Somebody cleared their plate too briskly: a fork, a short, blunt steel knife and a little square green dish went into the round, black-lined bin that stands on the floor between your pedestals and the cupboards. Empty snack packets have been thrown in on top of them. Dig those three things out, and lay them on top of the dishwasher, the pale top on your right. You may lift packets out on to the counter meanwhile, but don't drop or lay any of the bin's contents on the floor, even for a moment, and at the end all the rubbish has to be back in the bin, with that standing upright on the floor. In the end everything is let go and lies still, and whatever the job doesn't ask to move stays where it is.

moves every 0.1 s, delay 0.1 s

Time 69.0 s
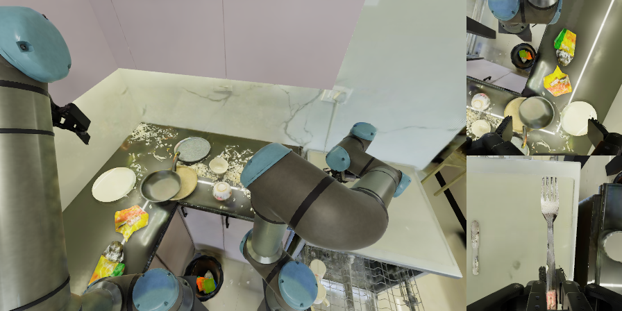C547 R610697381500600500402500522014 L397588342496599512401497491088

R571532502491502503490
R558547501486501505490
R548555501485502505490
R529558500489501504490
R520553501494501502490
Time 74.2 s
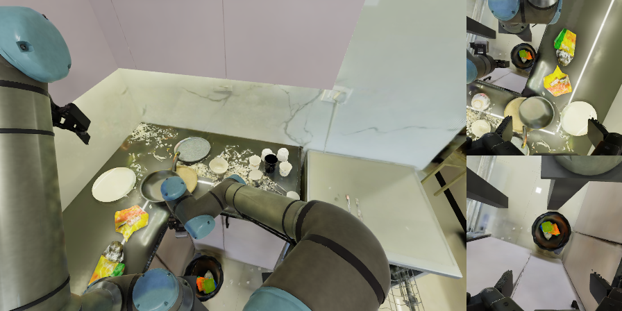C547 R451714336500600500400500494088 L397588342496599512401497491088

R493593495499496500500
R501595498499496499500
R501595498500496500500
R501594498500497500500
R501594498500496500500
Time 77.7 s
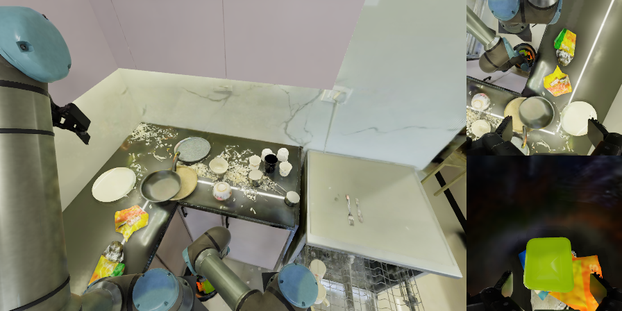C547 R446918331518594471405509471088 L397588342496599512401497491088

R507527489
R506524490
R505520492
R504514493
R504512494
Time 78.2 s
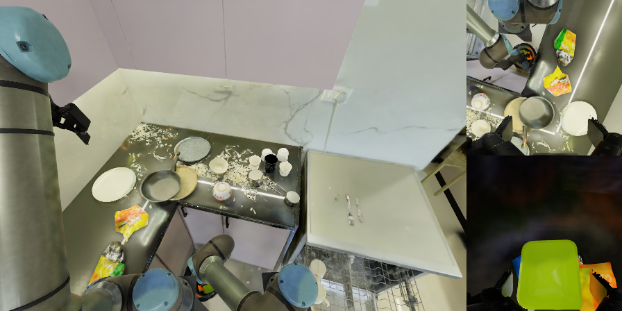C547 R448927328518594471405509471088 L397588342496599512401497491088

R503507496499500500460
R502503497499500500460
R501501498499500500460
R502501498500500500460
R501501499500500500460
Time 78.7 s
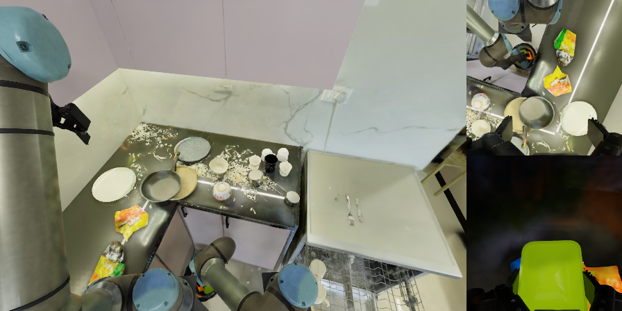C547 R448929327518594470405509471072 L397588342496599512401497491088

R502501498500500500460
R499492501
R496483503
R492474507
R489471509499500502490
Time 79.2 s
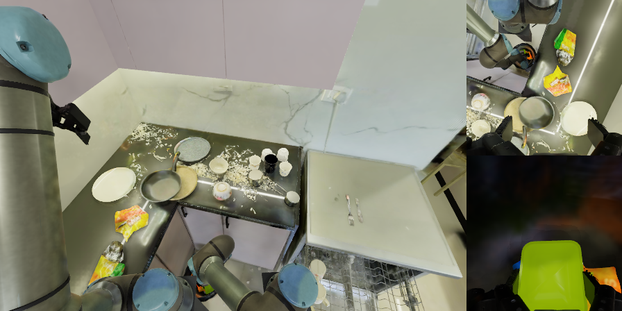C547 R448926327518594470405509471072 L397588342496599512401497491088

R491469507500500503490
R491467507502501504490
R492461508506501505490
R491455508509501507490
R492451507511500509490
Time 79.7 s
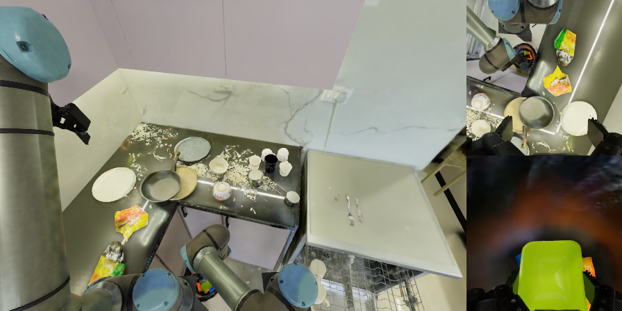C547 R444911330513595473404505472072 L397588342496599512401497491088

R492450506511501510490
R493450506510501510490
R493449506510501510490
R494449506508500509490
R495448505507500508490
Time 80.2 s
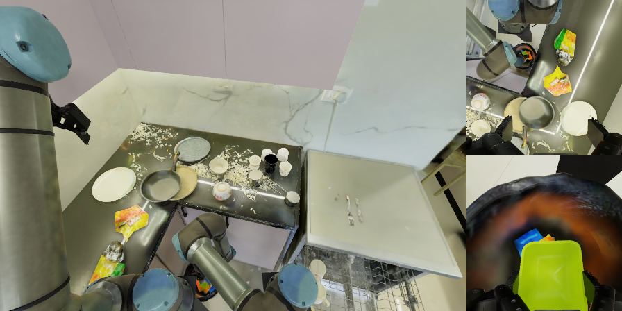C547 R442889332498599488404495473072 L397588342496599512401497491088

R496447504504500504490
R497445503
R498452502
R499459501
R499477501
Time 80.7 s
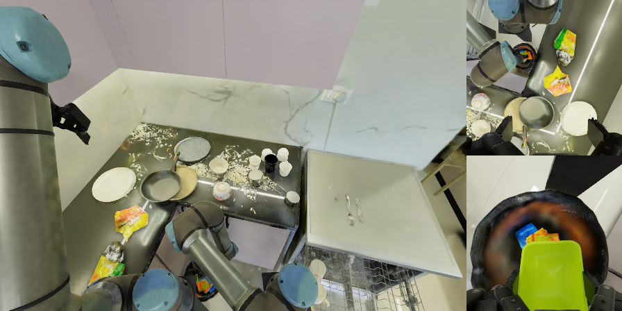C547 R441866333493600493404492473072 L397588342496599512401497491088

R499489501
R499499501
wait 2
R501489501
R503479502501501499490
R507461503502502498490
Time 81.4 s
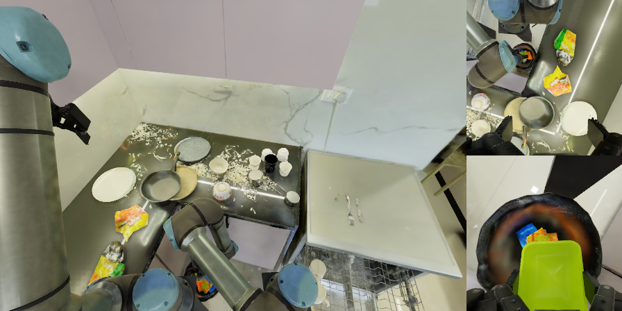C547 R441860333493600493404492472072 L397588342496599512401497491088

R509452505503503498490
R511437504503503497490
R511429505503503497490
R510422505503503496490
R510422503503503496490
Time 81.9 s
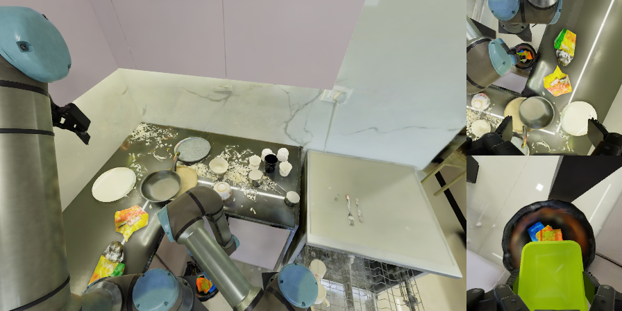C547 R445835335497600498403497476072 L397588342496599512401497491088

R508422503502503498490
R506422502501504499490
R504421502500504500490
R502421501500504500490
R502421501500503500490
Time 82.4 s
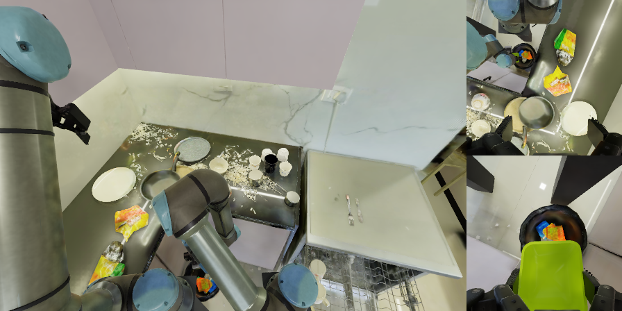C547 R448800336500600500402500482072 L397588342496599512401497491088

R501421501500503500490
R501421501500503500490
R501421500500504500490
R501422500500504500490
R500421500500504500490
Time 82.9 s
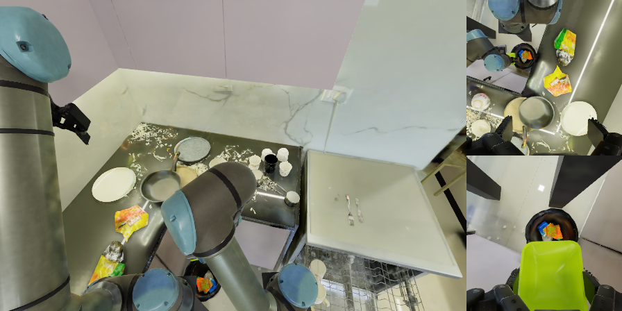C547 R448764336500600500401500487072 L397588342496599512401497491088

R500422500500503500490
R500421501500503501490
R501421501500503501490
R502420502500504501490
R509422505500504500490
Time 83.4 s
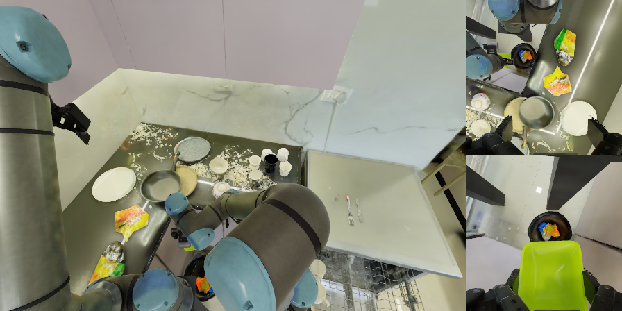C547 R449729336500600499400500491072 L397588342496599512401497491088

R516424508500504500490
R532433515500504500490
R542440521501505500490
R557457527501505500490
R563469530500504500490
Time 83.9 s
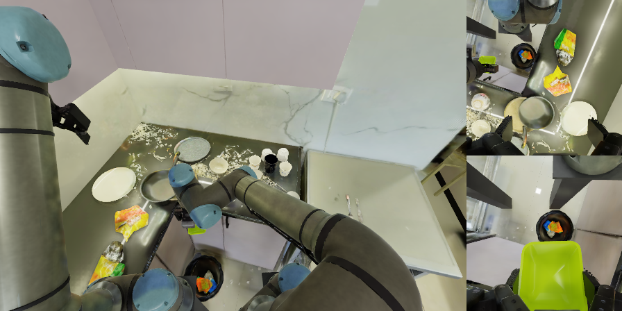C547 R461698342500600500400500498072 L397588342496599512401497491088

R570486532500504500490
R570493533500504500490
R571499532500504500490
R572500533499503500490
R572501531499503500490
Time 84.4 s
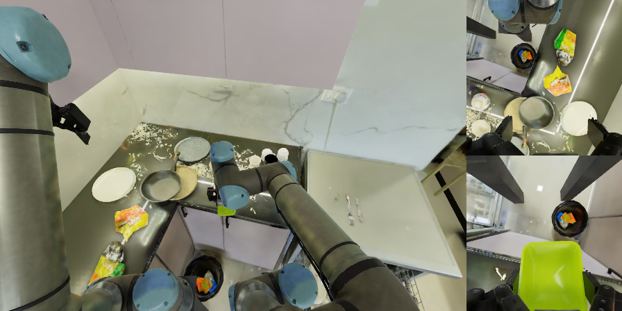C547 R492692357500600500400500505072 L397588342496599512401497491088

R572501531500503500490
R573501529500504500490
R574502527500504500490
R575503524500504500490
R576502522500503500490
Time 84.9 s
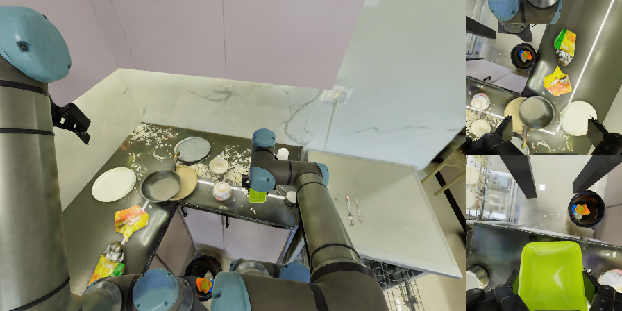C547 R525692371500600500401500510072 L397588342496599512401497491088

R577503518500503500490
R578503515500503500490
R578505510500503500490
R579505508500503500490
R579507505500504500490
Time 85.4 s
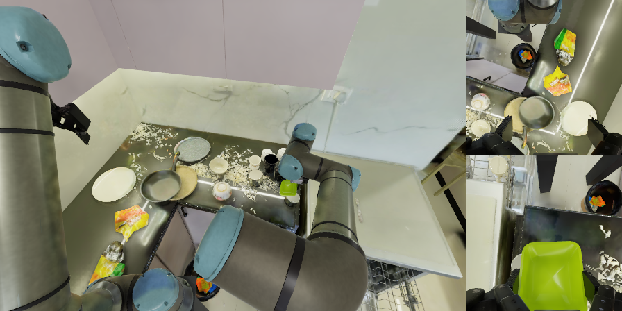C547 R559694378500600500401500515072 L397588342496599512401497491088

R579508503500504500490
R578512502500504500490
R577515502500504501490
R573525501489504507490
R569533501478503513490
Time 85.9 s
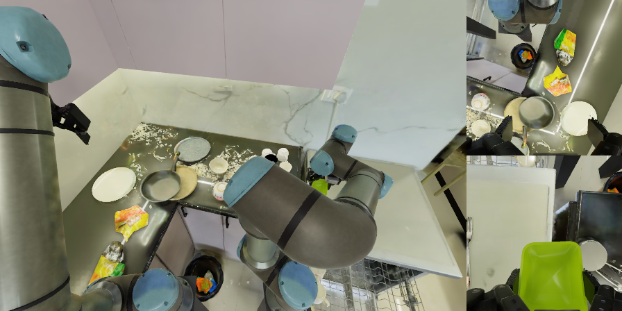C547 R594699380499600499402499521072 L397588342496599512401497491088

R557547500466503519490
R546554499463503521490
R528556499474502515490
R518553500487501508490
R506542499
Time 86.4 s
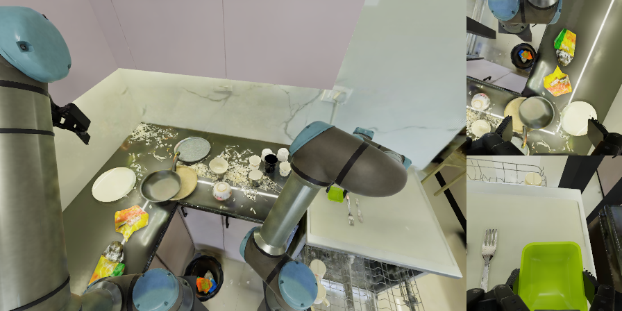C547 R616720380475587457405486528072 L397588342496599512401497491088

R504535499
R501524499
R500521499
R500511499
R500506499
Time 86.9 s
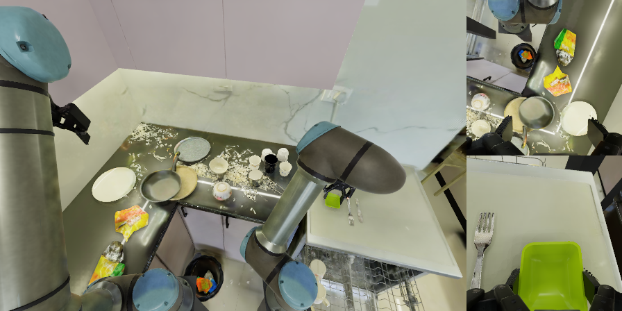C547 R617733380474586456405486529072 L397588342496599512401497491088

hold
hold
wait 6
R500499500500500500514
R500499500500500500508
R500499500500500500516
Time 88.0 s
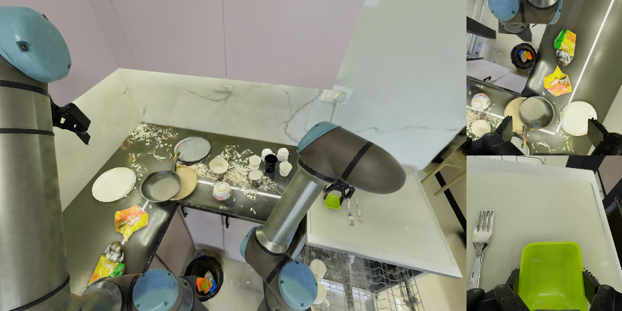C547 R617734380474586456405486529074 L397588342496599512401497491088

R500498501500500500512
R503489505500500500506
R505480510
R504467514503500498495
R499460515505500497495
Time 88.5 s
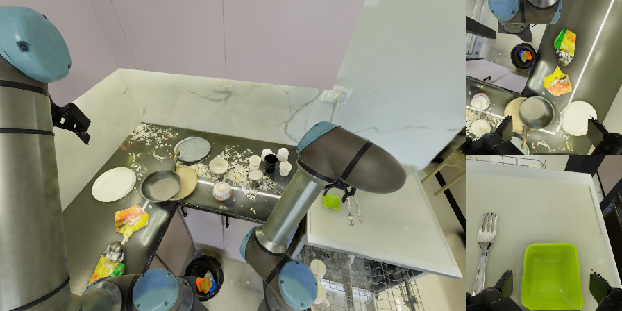C547 R618729382474586456405486529087 L397588342496599512401497491088

R492459511512500493478
R486462508516501490482
R479466503520501487466
R476466502520502487481
R466469500520501487467
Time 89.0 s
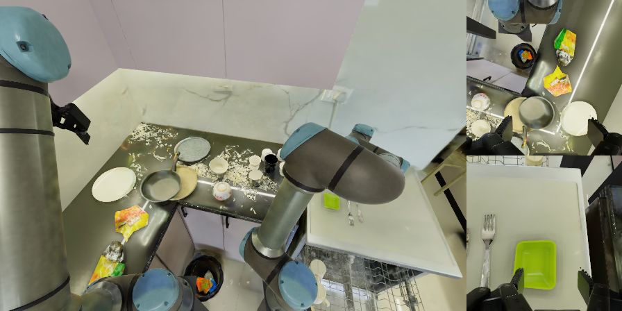C547 R613713385485596476404492527057 L397588342496599512401497491088

R459470499520501488482
R444474497515501491479
R435477495510502494494
R426483494504503497495
R424486493502503499500
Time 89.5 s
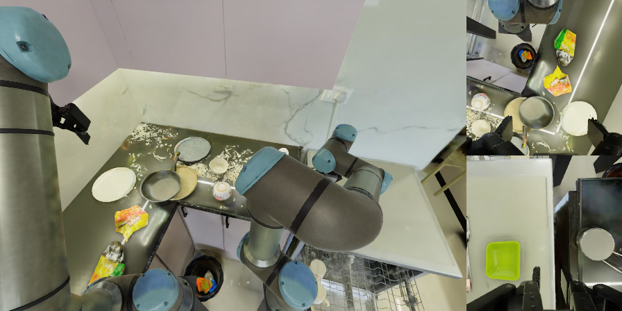C547 R591701383499600499404500529026 L397588342496599512401497491088

R423491493
R422492492500502500500
R422494491500502500500
R422494489500503500500
R424495487
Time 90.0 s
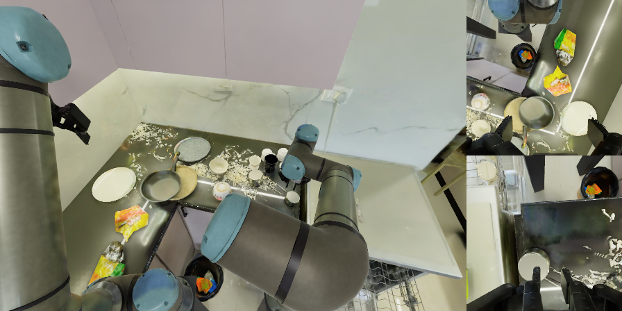C547 R556697379500600500405500533026 L397588342496599512401497491088

R423495485500503500500
R423495483
R423495482500503500500
R424495480
R425495479500502500500
